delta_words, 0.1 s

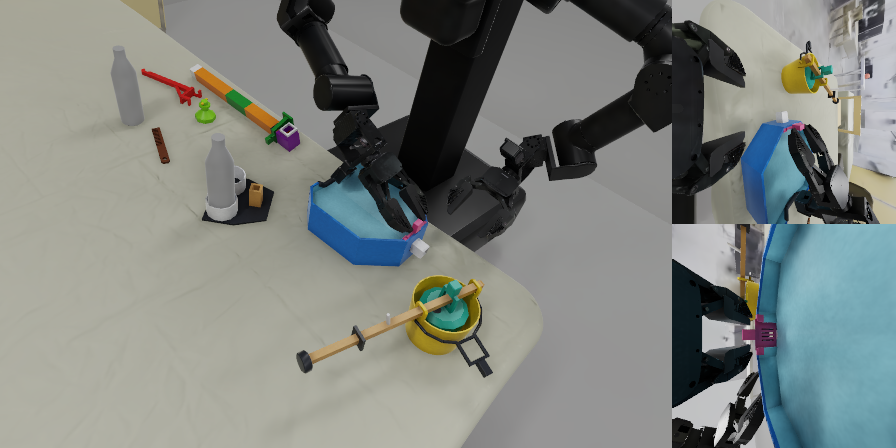R 272 755 745, 64 52 -57, 67 0 75, 38. L 400 802 790, -62 57 -54, -66 0 75, 81. Camera 865, 9 72 69, 99 -13 0

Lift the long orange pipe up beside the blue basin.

R left 1 up 3 tipaway 0 open 1 L right 0 tipaway 0 close 1
